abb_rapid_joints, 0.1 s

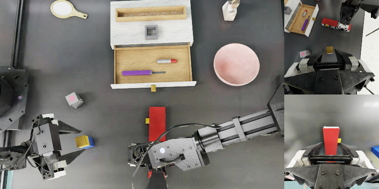R joints 19 33 -3 0 60 -72, -152 -23 17, 1 -1 -100, -1 100 -1, 65. L joints -49 -8 54 63 44 -114, -123 185 95, 20 -64 -74, -95 -30 0, 45. Camera -164 -9 804, 23 4 -97, 3 -100 -4
T_ROB_R: MoveAbsJ [19.0,33.2,-3.0,0.1,60.3,-71.8], vmax, fine, tool0;
T_ROB_R: g_MoveTo 64.8;
T_ROB_L: MoveAbsJ [-48.9,-8.4,54.4,63.0,43.9,-113.8], vmax, fine, tool0;
T_ROB_L: g_MoveTo 45.0;

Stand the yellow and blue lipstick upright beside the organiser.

T_ROB_R: g_MoveTo 66.0;
T_ROB_L: MoveAbsJ [-48.8,-8.4,54.4,62.7,43.9,-114.2], vmax, fine, tool0;
T_ROB_L: g_MoveTo 45.7;
